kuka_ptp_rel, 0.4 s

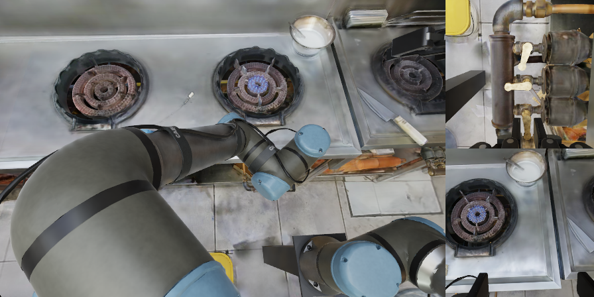R joints -74 -54 -110 -78 82 16, 376 -377 430, 49 -2 -87, -3 -100 0, 88. L joints -140 -121 -107 -42 89 -140, 269 -228 -15, 0 0 -100, 100 0 0, 16. Camera 70 -1 766, 37 -4 -93, -5 -100 2

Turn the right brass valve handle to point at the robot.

L: PTP_REL {A1 0.01, A2 -0.30, A3 -0.31, A4 0.66, A5 -0.08, A6 3.45}
